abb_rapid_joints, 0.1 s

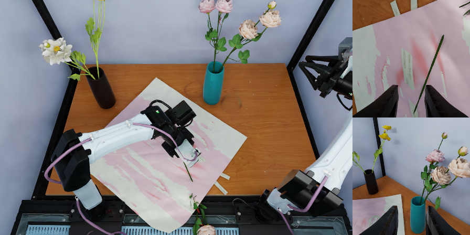R joints -42 79 105 -66 -82 -38, 291 -336 494, 73 68 -9, 68 -73 -1, 26. L joints -55 96 79 -55 15 85, 185 -25 160, -3 -40 -92, -62 72 -30, 25. Camera -173 -5 959, 53 2 -85, 2 -100 -2
T_ROB_R: MoveAbsJ [-41.7,78.7,105.4,-65.6,-82.2,-38.4], vmax, fine, tool0;
T_ROB_R: g_MoveTo 25.8;
T_ROB_L: MoveAbsJ [-54.8,95.8,79.2,-54.6,14.7,85.2], vmax, fine, tool0;
T_ROB_L: g_MoveTo 25.1;

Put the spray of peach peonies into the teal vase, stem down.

T_ROB_R: g_MoveTo 25.6;
T_ROB_L: MoveAbsJ [-61.6,99.5,80.1,-66.9,8.0,90.8], vmax, fine, tool0;
T_ROB_L: g_MoveTo 25.7;
